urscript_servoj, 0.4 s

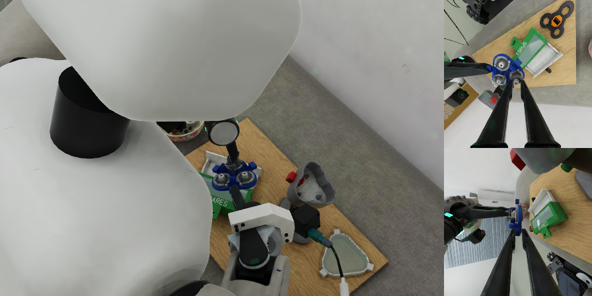R joints -7 -13 34 -10 79 -9 27, 206 29 133, 42 85 -30, -3 -32 -95, 7. L joints -90 41 -107 -6 63 -20 -41, 243 89 144, -5 -35 -93, 41 84 -34, 9. Camera -46 -261 819, 34 44 -83, 79 -61 0
servoj([-0.1200, -0.2257, 0.5858, -0.1706, 1.3813, -0.1618, 0.4693]) # right
rq_move(214) # right
servoj([-1.5738, 0.7085, -1.8618, -0.0999, 1.0989, -0.3576, -0.7161]) # left
rq_move(206) # left

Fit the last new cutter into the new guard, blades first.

rq_move(255) # right
servoj([-1.5602, 0.6970, -1.8623, -0.0872, 1.1028, -0.3521, -0.7056]) # left
rq_move(255) # left
